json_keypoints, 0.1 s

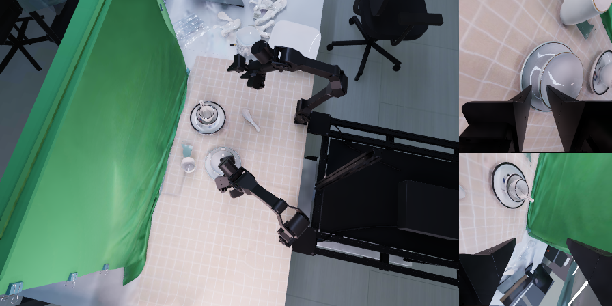R 353 -305 315, 78 -2 -62, 61 24 76, 85. L 317 79 63, 33 -27 -91, 44 -81 40, 24. Camera 258 353 1322, 5 -29 -96, -98 -19 0
{"right": {"points": [259.5, -302.5, 389.7, 321.1, -317.5, 274.9, 385.4, -292.3, 354.6]}, "left": {"points": [276.8, 111.1, 171.8, 326.2, 61.3, 71.9, 306.9, 97.0, 54.4]}}

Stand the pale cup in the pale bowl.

{"right": {"points": [259.5, -302.1, 389.7, 320.9, -317.4, 274.8, 385.6, -291.9, 354.8]}, "left": {"points": [275.8, 112.0, 175.7, 325.9, 60.5, 76.7, 304.8, 99.4, 57.5]}}
